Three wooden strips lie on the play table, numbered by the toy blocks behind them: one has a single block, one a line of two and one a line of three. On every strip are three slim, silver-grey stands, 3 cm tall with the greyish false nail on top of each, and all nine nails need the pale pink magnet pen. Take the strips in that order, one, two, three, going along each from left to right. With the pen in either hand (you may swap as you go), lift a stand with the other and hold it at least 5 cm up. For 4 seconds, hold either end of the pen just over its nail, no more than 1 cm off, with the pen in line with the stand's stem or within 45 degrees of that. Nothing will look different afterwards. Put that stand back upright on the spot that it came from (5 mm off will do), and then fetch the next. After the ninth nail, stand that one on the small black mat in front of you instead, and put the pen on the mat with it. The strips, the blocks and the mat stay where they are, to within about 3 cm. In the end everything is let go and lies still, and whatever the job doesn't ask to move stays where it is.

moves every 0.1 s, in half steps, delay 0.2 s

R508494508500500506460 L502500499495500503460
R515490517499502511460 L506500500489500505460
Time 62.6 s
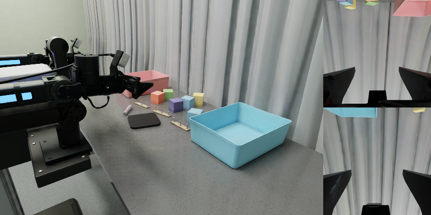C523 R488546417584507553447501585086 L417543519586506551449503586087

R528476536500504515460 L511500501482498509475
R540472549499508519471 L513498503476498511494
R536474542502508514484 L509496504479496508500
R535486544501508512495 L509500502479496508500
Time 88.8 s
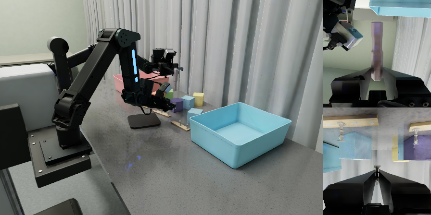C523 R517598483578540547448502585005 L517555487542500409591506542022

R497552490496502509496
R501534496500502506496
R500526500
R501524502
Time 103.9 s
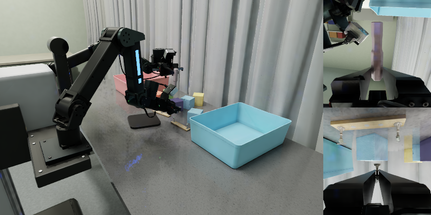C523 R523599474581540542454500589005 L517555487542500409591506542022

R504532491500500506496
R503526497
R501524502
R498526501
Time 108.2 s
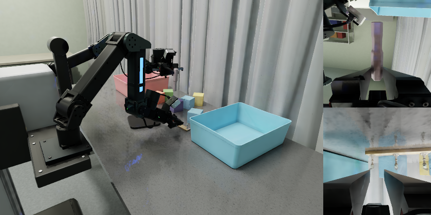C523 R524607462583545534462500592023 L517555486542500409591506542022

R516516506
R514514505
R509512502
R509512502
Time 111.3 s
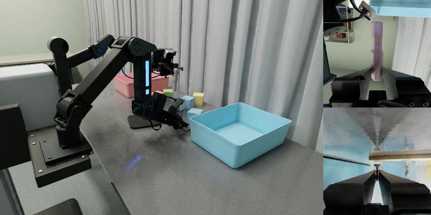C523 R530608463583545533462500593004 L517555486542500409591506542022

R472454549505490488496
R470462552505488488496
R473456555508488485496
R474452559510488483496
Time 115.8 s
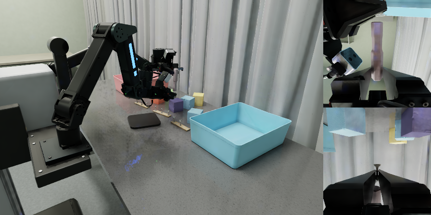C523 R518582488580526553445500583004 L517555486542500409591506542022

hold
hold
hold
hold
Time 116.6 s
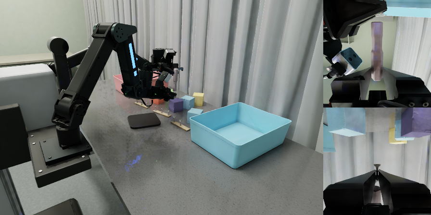C523 R518582488580526553445500583004 L517555486542500409591506542022

hold
hold
hold
hold
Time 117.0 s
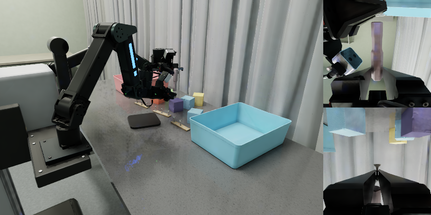C523 R518582488580526553445500583004 L517555486542500409591506542022

hold
hold
hold
hold
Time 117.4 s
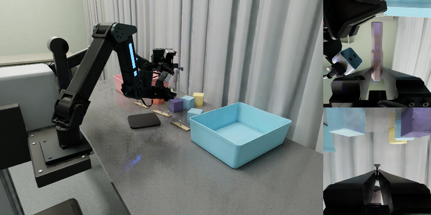C523 R518582488580526553445500583004 L517555486542500409591506542022

hold
hold
hold
R499516498
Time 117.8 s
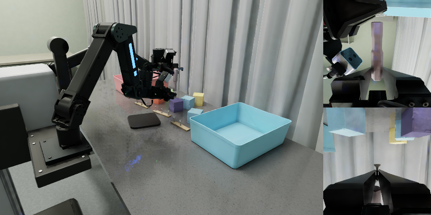C523 R518582488580526553445500583004 L517555486542500409591506542022

R499530498
R509546479497504503497
R519552462496510507497
R527548445495514512496
R530544436493516514497
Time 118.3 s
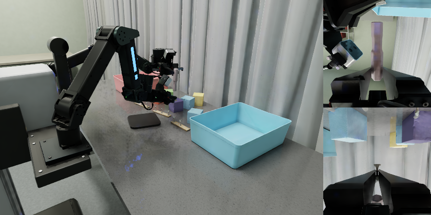C523 R520588486581528551446501584004 L517555486542500409591506542022

R530542436493516514497
R528542436493514514496
R527542439494514516496
R524540444494512516497
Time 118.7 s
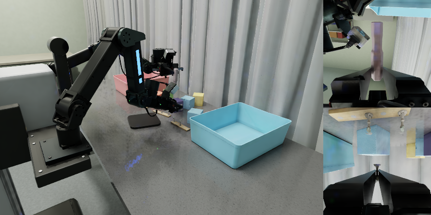C523 R526595473584536542455501589004 L517555486542500409591506542022

R516544458495510512497
R509548471498506509497
R505546480498504507497
R505528486
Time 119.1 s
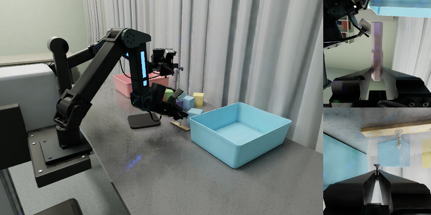C523 R530603465583544535461501592004 L517555486542500409591506542022

R501522496
R499524498
R498526499
R498522499
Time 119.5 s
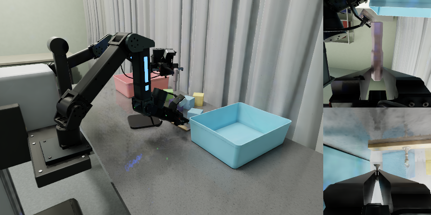C523 R531607463583545534462501592004 L517555486542500409591506542022

R498518499
R498518499
R498520499
R498518499
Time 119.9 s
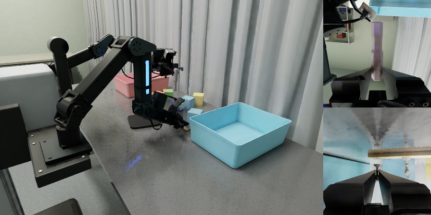C523 R531610463583545534462501592004 L517555486542500409591506542022

R497512497
R498506499
R498506499
R497506497
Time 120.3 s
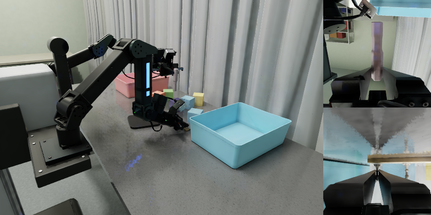C523 R531612463583545534462501592004 L517555486542500409591506542022

R497506497
R497506497
R497508497
R497508497
R497506497
R498504499
R498504499
R498504499
R497504497
R497506497501502502520 L489498511499498504490
R498504499500502500520 L479494522496494507490
R488496493500500500513 L465488540495488512490
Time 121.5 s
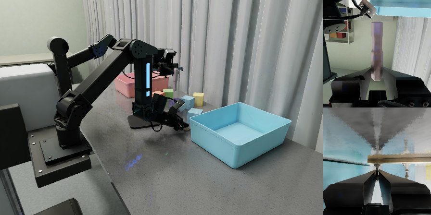C523 R531612463583545534462500593010 L516555486542500409591507542022

R478490489 L455480556493484512490
R479486491 L463480547494486510490
R478476496502500499524 L463482545495486512490
R473472491502500499524 L457484547492486517490
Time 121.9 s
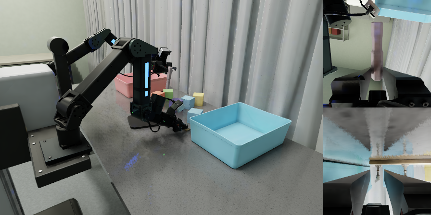C523 R528611462582545534461500592022 L508553495549500413586516548022

R473472491502500499512 L457484549492486515490
R476468504506492498500 L458486553493484514490
R479462516508482500500 L457486549493484514490
R476452533511470501500 L467486538495488512490
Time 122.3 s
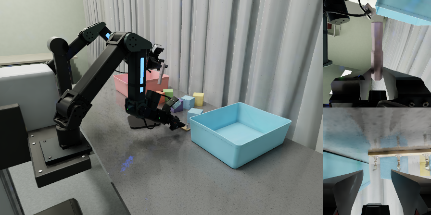C523 R523606461581545537459499591046 L500551504556501417579528555022

R472446541513464503500 L479492529498492507490
R468446544513462503500 L489498513499496504490
R466448542511460503500 L496498501
R465448540511460503500
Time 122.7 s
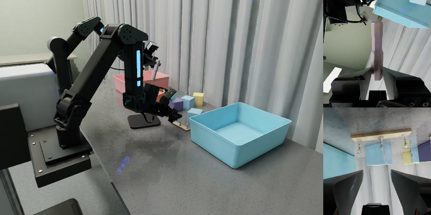C523 R518596468571542556442490581046 L495549510561503421574534558022

R465448540511460503500
R465448540511460503500
R463448541511458503500
R464446543511458501500
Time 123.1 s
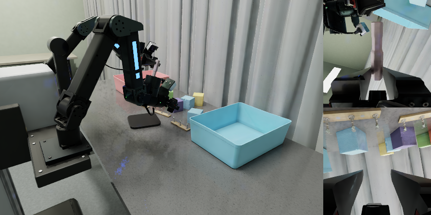C523 R512586476554537576424482563046 L495549510561503421574534558022

R464446543513460501500
R465446540513460503500
R465444540511460503500
R465444540511460503500
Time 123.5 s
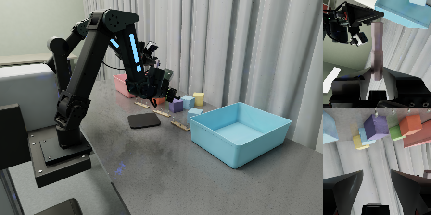C523 R506575485532531590412475540046 L495549510561503421574534559022

R463444539513458503500
R462446537513460503500
R462444537513460503500
R466450536511464503500
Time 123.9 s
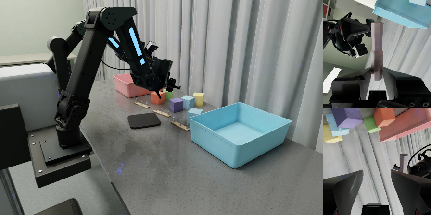C523 R501564493508522597405471514046 L495549510561503421574534559022

R468458534509466504500
R473480538505476503500
R476494542503484503500
R484500531501492504500
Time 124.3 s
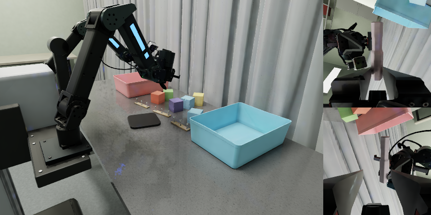C523 R496555500488515598405471493046 L495549510561503421574534559022

R490502525
R495504526
R495508526
R496508522
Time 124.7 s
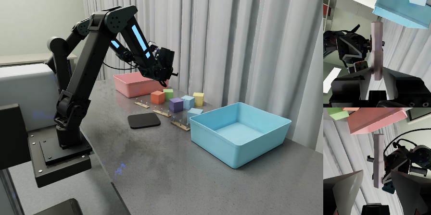C523 R494555506484513598405470489046 L495549510561503421574534559022

R498506517
R498506515
R498506517
R498506517
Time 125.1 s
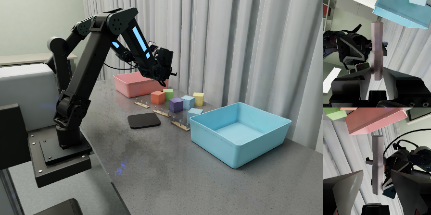C523 R493556509484514598405469489046 L495549510561503421574534559022

R498506517
R499504511
R501504504
R501504502
